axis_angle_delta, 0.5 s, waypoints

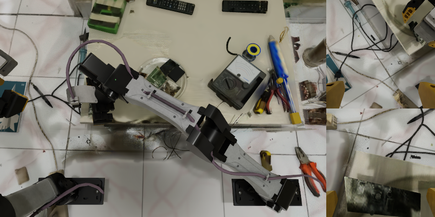R 272 247 41, -14 59 -79, 97 24 0, 93. L 258 393 228, 32 -22 -92, -56 -83 0, 77. Camera 83 16 743, 25 0 -97, 1 -100 0

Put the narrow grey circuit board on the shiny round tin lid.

right position: 0.0 0.0 0.0; rotation: 0.12 0.99 -0.05 0.3; gripper: 3.2
left position: 0.0 0.0 0.0; rotation: -0.81 -0.54 -0.21 0.1; gripper: 7.7
